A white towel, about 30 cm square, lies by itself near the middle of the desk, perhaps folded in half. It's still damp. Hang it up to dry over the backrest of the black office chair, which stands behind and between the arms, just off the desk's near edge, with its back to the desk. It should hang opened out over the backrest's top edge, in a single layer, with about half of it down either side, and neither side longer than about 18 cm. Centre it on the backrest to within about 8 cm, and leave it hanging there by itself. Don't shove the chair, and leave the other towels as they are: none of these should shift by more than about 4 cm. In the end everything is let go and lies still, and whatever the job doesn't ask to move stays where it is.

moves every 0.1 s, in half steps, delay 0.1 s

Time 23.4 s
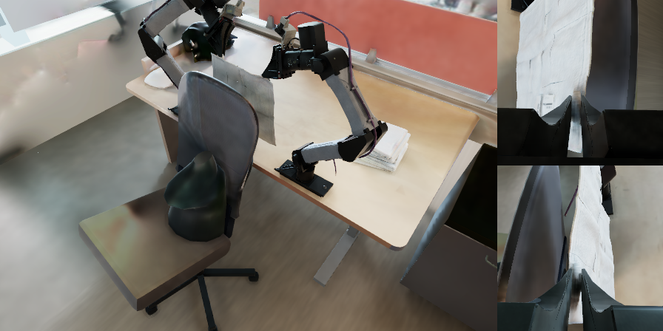C547 R505640485422533553562533572009 L474645522545543422451440438009

R449362441447512546492 L433348425447502546492
R445378441445514547492 L419358420462502533492
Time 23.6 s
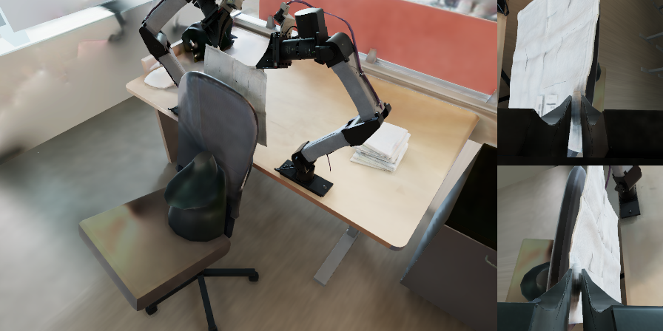C547 R500628479418531548557547568009 L470634516541538417457428446009

R439392443444514549492 L416370420475500526492
R436428443454516536492 L420412425485494523492
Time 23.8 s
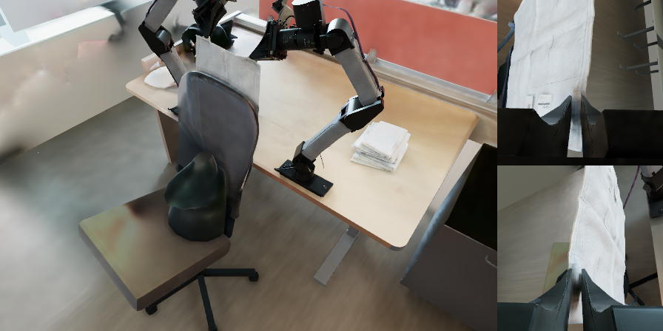C547 R494619473414527544550561561009 L461623507534534412455424453009

R435452436466516525492 L437448427490486520492
R435488436486514508492 L449488433493478518492
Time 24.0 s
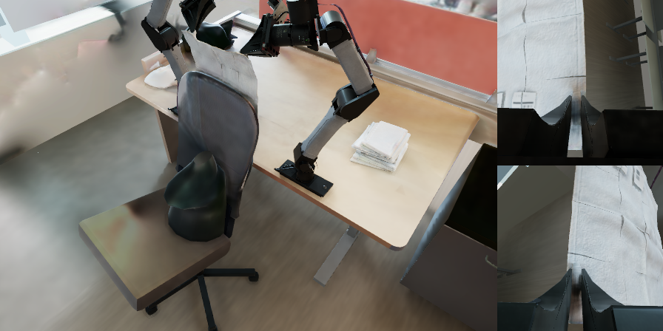C547 R488615467413525542547569555009 L452619499528534410455422456009

R437510437500514500492 L456508440494472512492
R452524451511510492492 L475524459495470511492
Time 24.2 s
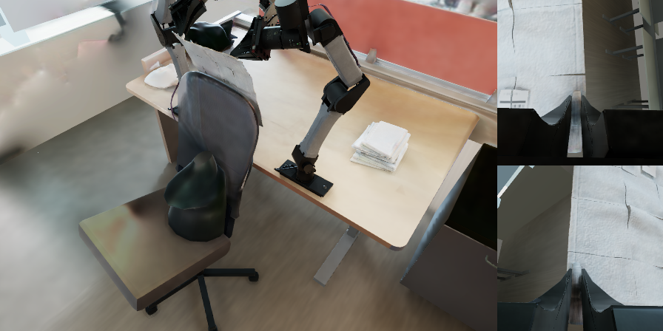C547 R481616460414526544549569554009 L445621492527535410457422456009

R462528461516508488492 L490522473495472506492
R483514480510504493492 L505506489492476503492
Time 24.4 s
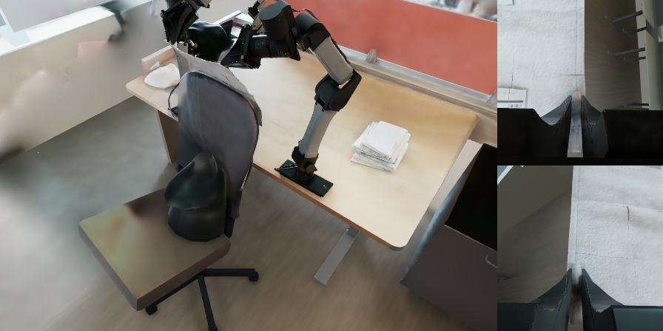C547 R476620456417529548554562556009 L442624489531536412460421453009

R497498492 L510494497494484502492
R505492496 L511490502496490501492
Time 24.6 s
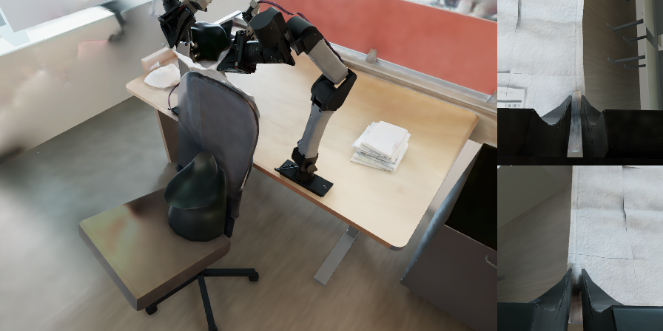C547 R475621456419529551557560557009 L442625489536536414462421452009

R504492492495494504492 L503488500496496501492
R501496487494492502492 L499488498
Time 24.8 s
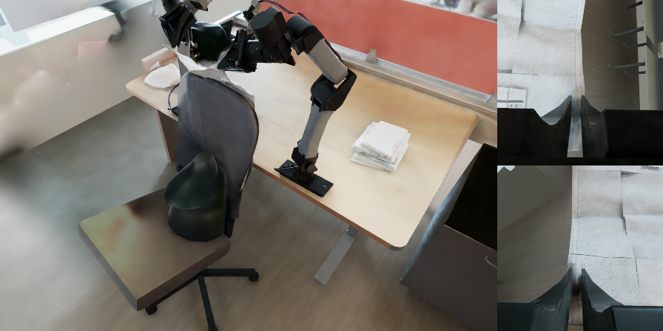C547 R475620457419528552557560556009 L443625489537535414463421451009

R502496486494492502492 L497490500
R501496487496492501492 L497490500
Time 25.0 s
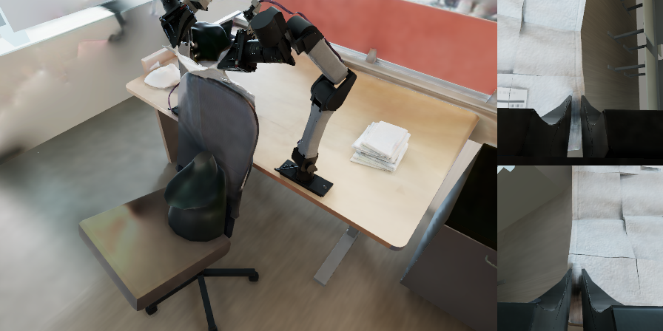C547 R476620457419528552557561556009 L443625489538535414464421451009

R501500487496492501492 L497490500
R500502490497494500492 L497492500
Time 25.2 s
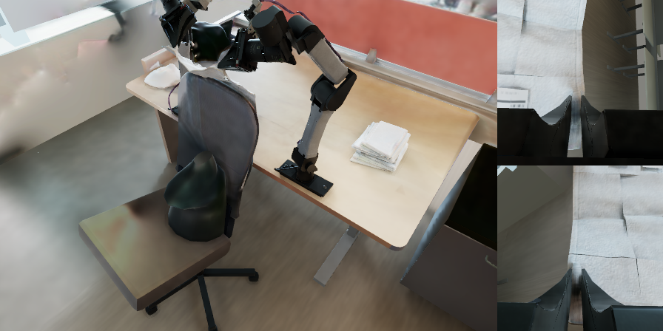C547 R476620456418528551556561556009 L443625489538535414464420452009

R500502493 L497492500
R499502496 L497496500
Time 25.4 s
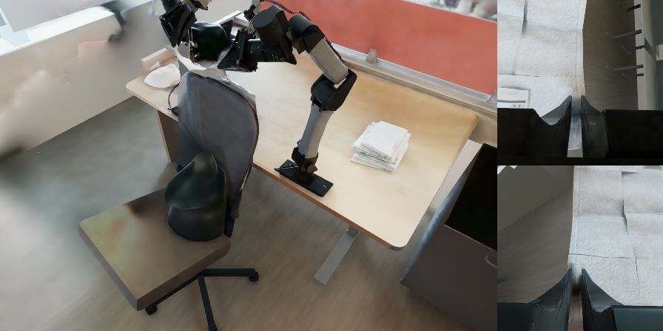C547 R476620456418528549555562556009 L443624489538534414464420452009

L496498498
L498500497
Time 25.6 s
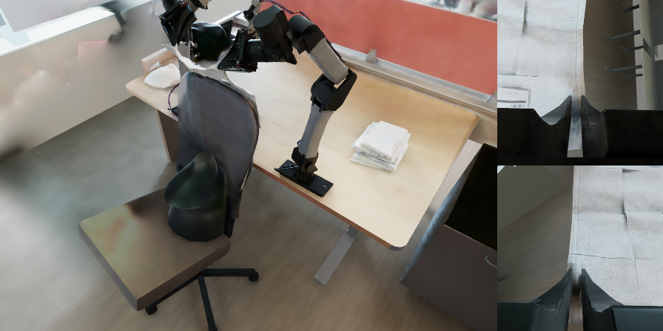C547 R476620455417528549555562557009 L443624489538534414463420453009

hold
hold
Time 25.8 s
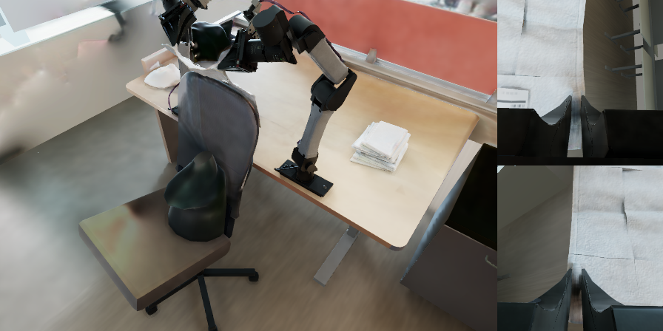C547 R476620455417529549555562557009 L443624489538534414463420453009

hold
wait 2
L498502501500502500527
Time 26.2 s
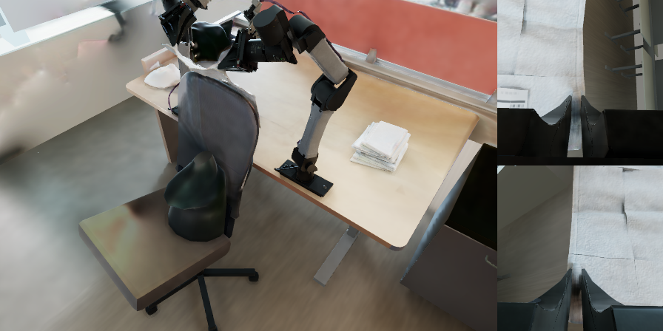C547 R476620455417528548554562557009 L443623489537534414463420453009

L498502501500500500527
L498502501500500500520
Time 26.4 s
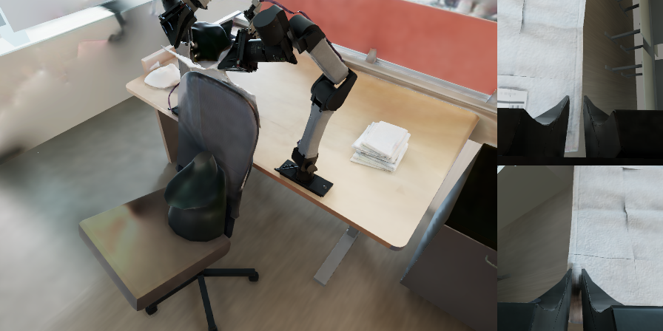C547 R476620455417528548554562557009 L443623488537534414463420453034

hold
hold
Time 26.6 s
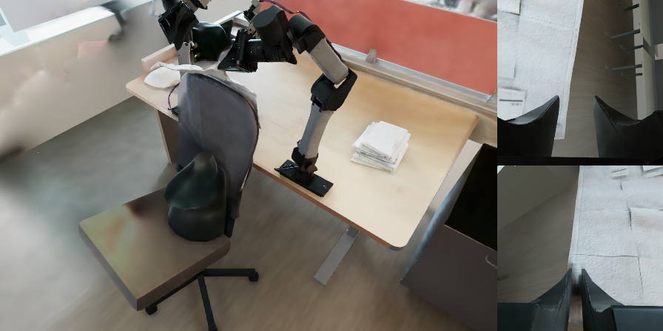C547 R476620455417529548555562557009 L443623488537534414463420453035

hold
hold
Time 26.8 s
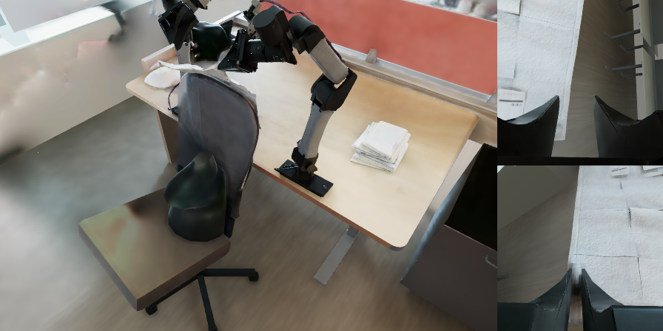C547 R476620455417529548555562557009 L443623488537534414463420453035

hold
R489512488508500494492 L502498503
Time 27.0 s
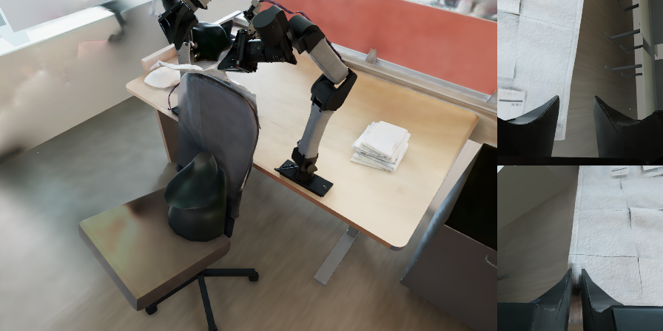C547 R476620455417529548555562557009 L443623489537534414463420453035

R479526478515500487492 L505498506
R462552466528502474492 L507492512500498500500
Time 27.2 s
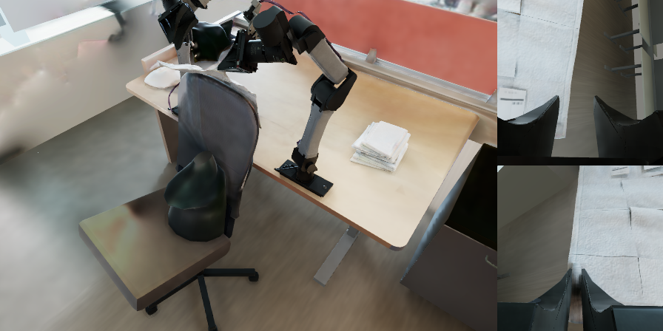C547 R475621454417529548554560558009 L443623489537534413463420453035

R450576459540504466492 L509486518500496500500
R450588459544504462492 L513478525500494500500
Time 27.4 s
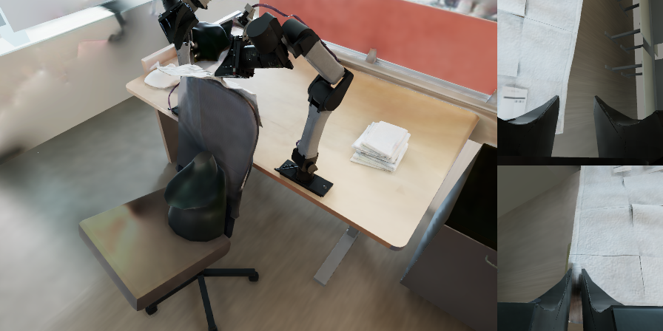C547 R471627449419532550559550563009 L443623490538534414464420452035

R460592470547504463492 L517476523499494498500
R471596481549504462492 L517480523499494498500
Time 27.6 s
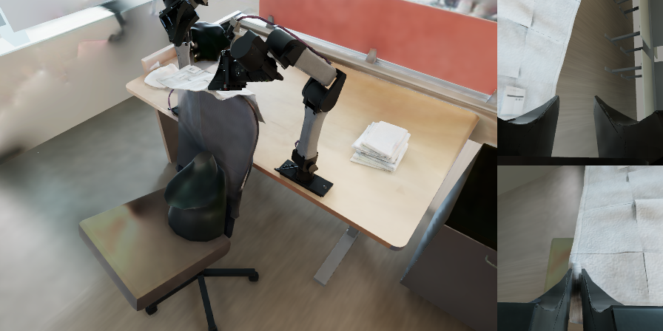C547 R467635445423534553564537568009 L444620493540533414465419453035

R479598488550504461492 L515486524502496499500
R488602497552502459492 L516488525502494499500
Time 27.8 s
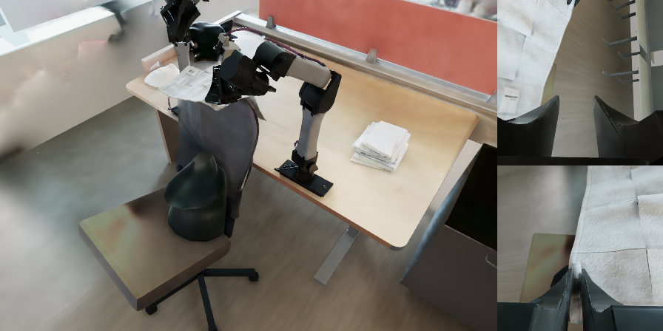C547 R466643444427536558567522571009 L446619496541533415466419452035

R494604505552502459492 L517488527502492499500
R506604515552502459492 L518492529502490499500
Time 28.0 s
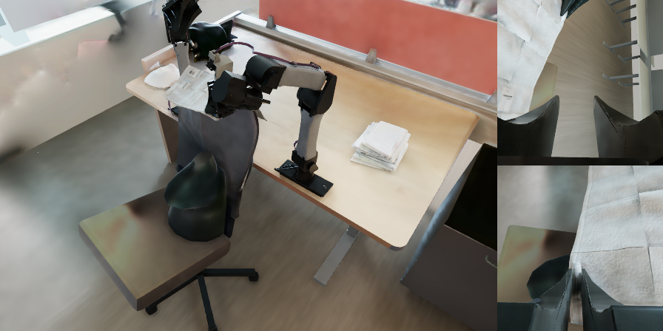C547 R465653444431537562568505573009 L447618498543533416468419452035

R511600522552502462492 L521492532502488496500
R522596531550500463492 L520494535502488496500
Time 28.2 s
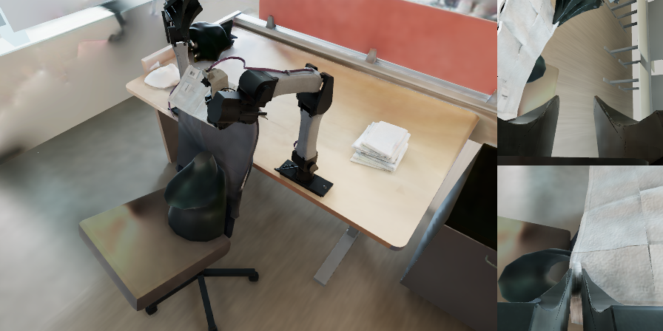C547 R467662445435536567568489572009 L448618501546533418470419450035

R528590539550500463492 L521492539502488496500
R529564536537500473492 L516492533500492497500
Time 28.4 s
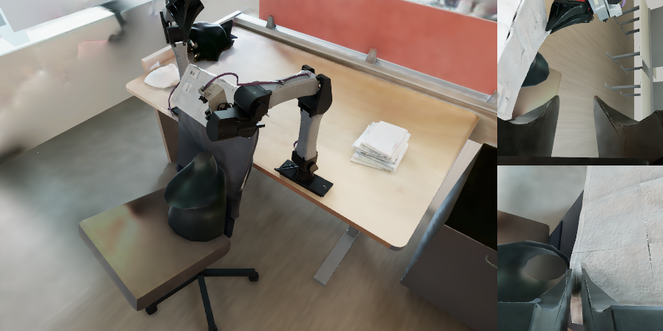C547 R469672448439535572566471570009 L451618504551534421472419448035

R525538531527500483492 L509492526500496497500
R515508521515500494492 L499496516
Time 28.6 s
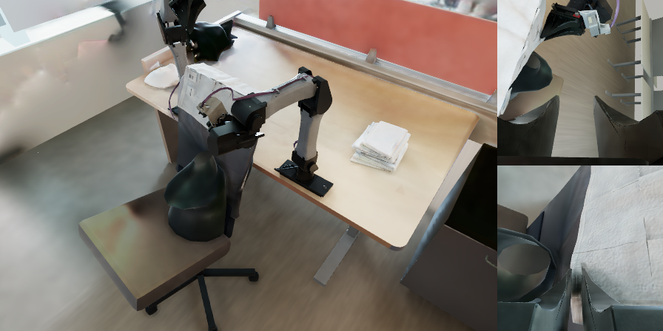C547 R471677450442533574563461567009 L452617506553533422474419448035

R508496514507500500492 L495496506
R504490509 L495498504
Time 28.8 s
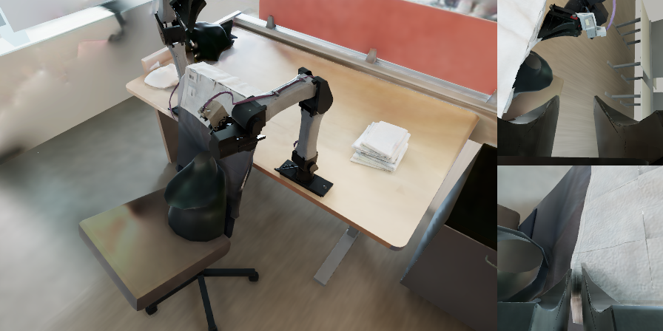C547 R472677451442532575563460567009 L452617507553533422474419448035

R503490508
R503492508
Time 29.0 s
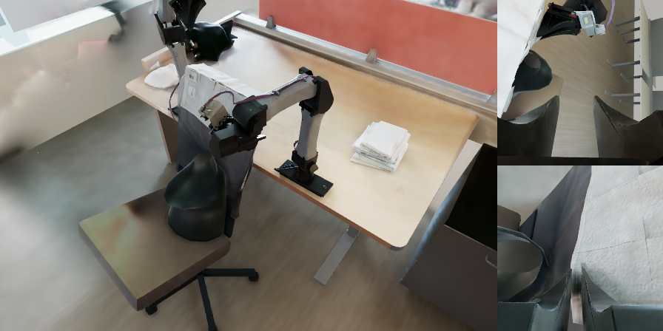C547 R472677451442532574563460567009 L452617507553533421474419448035

R503492508
R503492508
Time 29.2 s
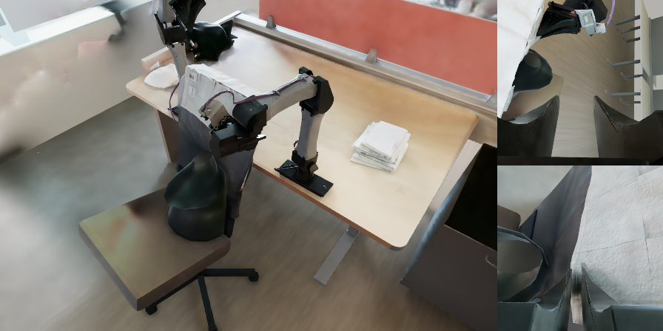C547 R472677451442532575563460567009 L452617507552533421473419448035

R502492506
R501496504
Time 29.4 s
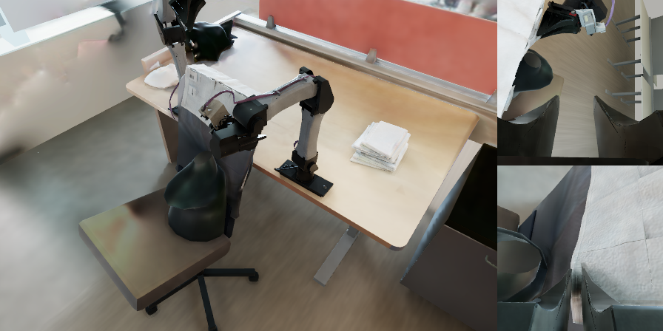C547 R472676451441532575563459566009 L452616508552532421472419448035

R501498504
hold
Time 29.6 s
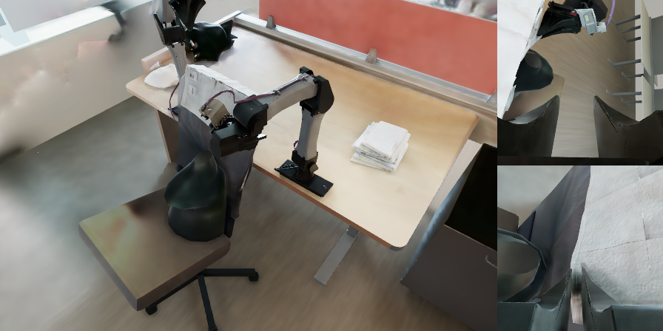C547 R472676451441531575563459566009 L452616508552532421472419448035

hold
hold
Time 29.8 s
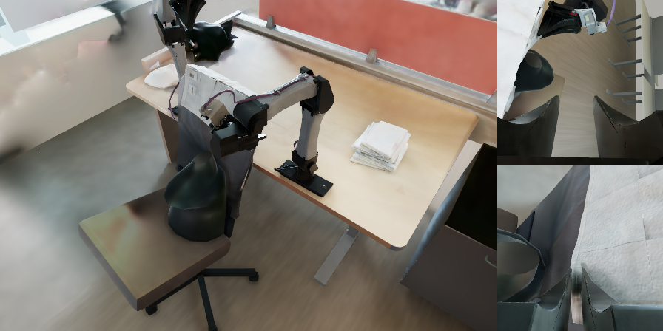C547 R472676452441531575563459566009 L452617507552533421472419448035

hold
hold
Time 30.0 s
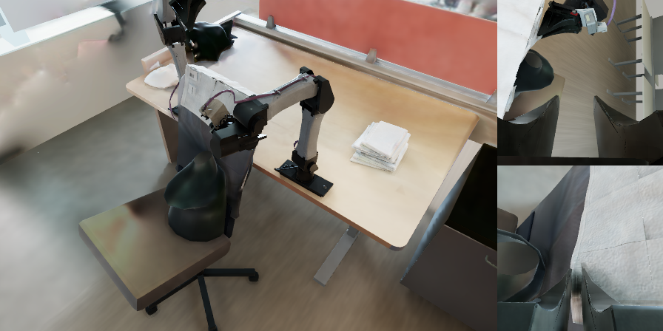C547 R472676452441531575563459566009 L452617507552533421472419448035

hold
R500500500500500500532
R500500500500500500532
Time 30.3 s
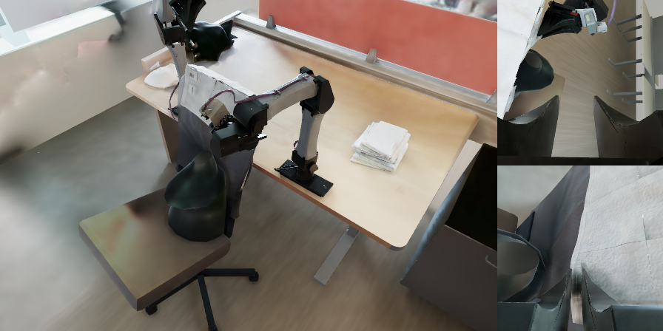C547 R472676452441531575563459566016 L452617507552533421472419448035

R500500500500500500523
hold
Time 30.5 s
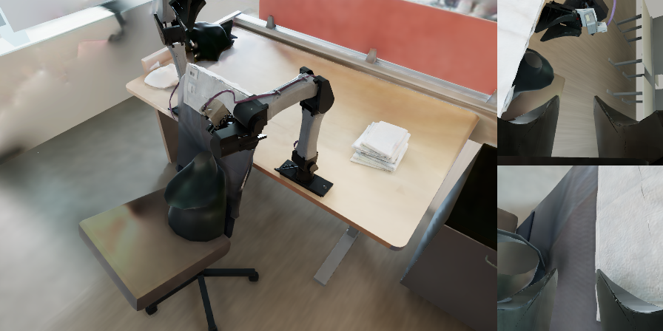C547 R472676452441531575563459566039 L452617507552533421472419448035

hold
hold
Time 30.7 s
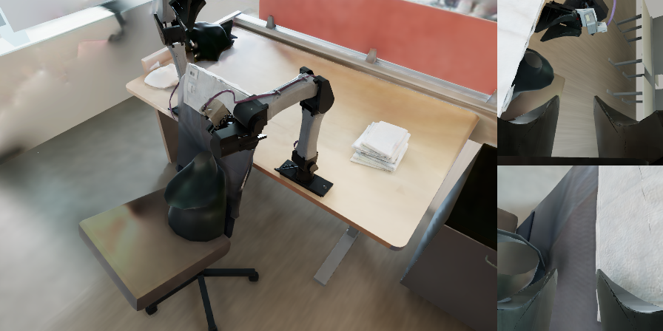C547 R472676452441531575563459566039 L452617507552533421472419448035

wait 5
R496492495
R492484493
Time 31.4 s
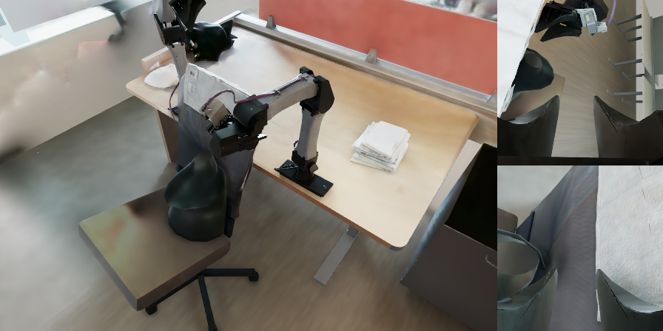C547 R472676452441531575563458566039 L452617507552533421472419448035

R486478488490500510500
R480474483478502524500
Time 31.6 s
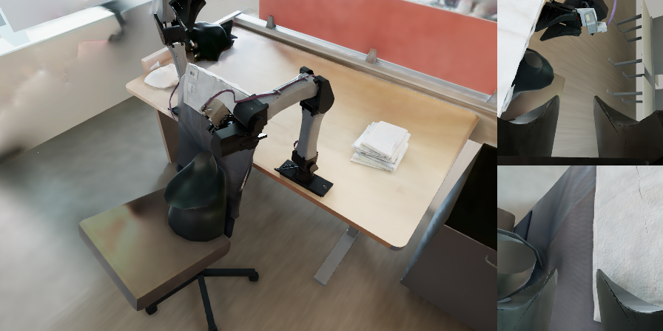C547 R472675452441531575563459566039 L452617507552533421472419448035

R475464476462504536500
R475450473448506548500
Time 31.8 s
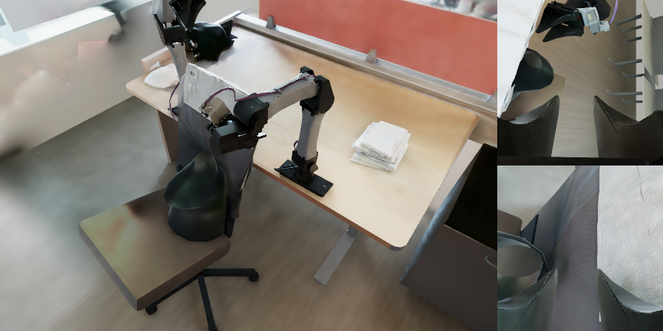C547 R471674451440531574564464567039 L452617507552533421472419448035

R470418470439506555500
R468396469439504555500
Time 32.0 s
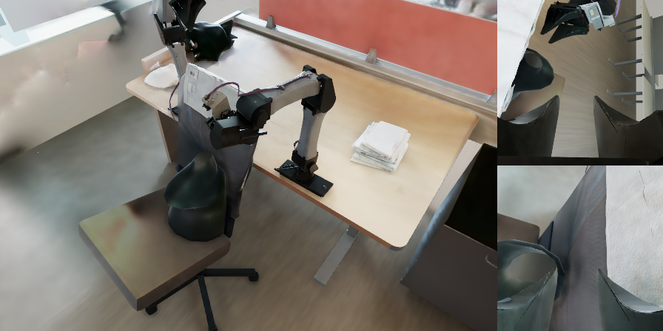C547 R469669448436532570569485570039 L452617507552533421472419448035

R468380474442502550500
R474378482450500544500
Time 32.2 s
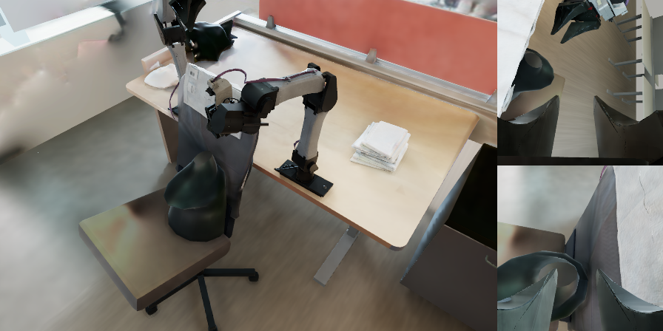C547 R466659446432532566571505571039 L452617507552533421472419448035

R482376489458500541500
R487378492463502537500
